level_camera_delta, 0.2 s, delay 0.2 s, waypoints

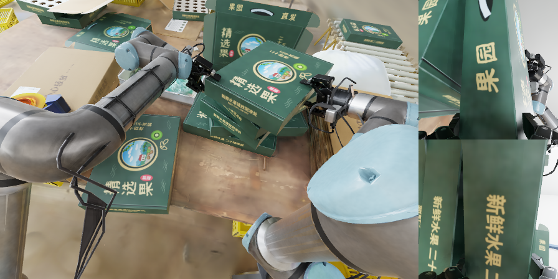R 374 444 551, -52 40 76, -32 -91 26, 78. L 59 458 567, 88 32 -35, 25 -94 -21, 79. Camera 767, 6 81 58, 100 -8 0

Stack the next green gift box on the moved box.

R496498497502500501462 L498488497502500500459
